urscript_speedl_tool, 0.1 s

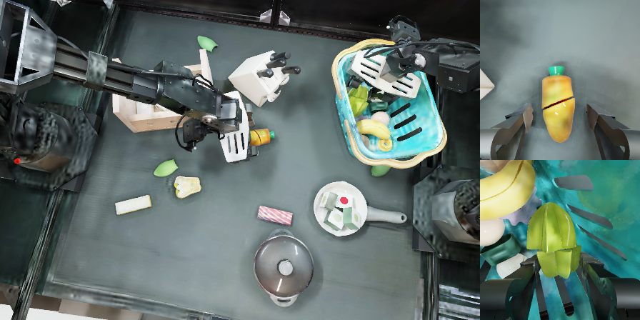R 279 665 333, -15 97 21, -91 -21 35, 41. L 29 697 225, 33 94 4, 12 1 -99, 63. Camera 720, 0 97 24, 100 0 0

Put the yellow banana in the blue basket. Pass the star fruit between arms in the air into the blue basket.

speedl(in_tool([0.000, 0.000, 0.000, 0.00, 0.00, 0.00]), a=5) # right
rq_move(15) # right
speedl(in_tool([0.005, 0.007, -0.007, 0.00, 0.03, 0.02]), a=5) # left
rq_move(170) # left
